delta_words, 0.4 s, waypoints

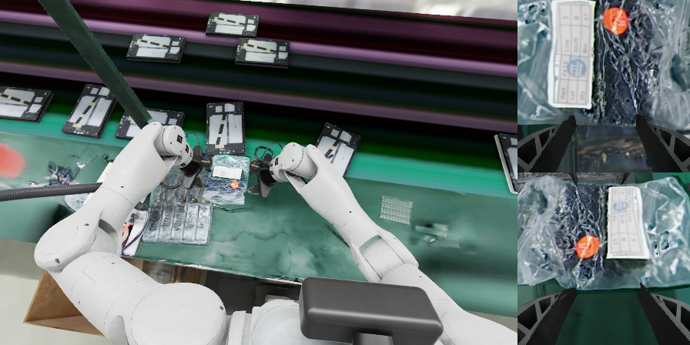R -30 842 322, -57 82 8, 13 0 99, 61. L -175 841 334, 30 95 -3, -12 0 -99, 61. Camera 900, 0 92 39, 100 0 0

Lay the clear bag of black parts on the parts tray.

R left 85 up 2 near 27 cw 2 close 1 L left 73 down 1 near 20 cw 2 tipright 1 close 1
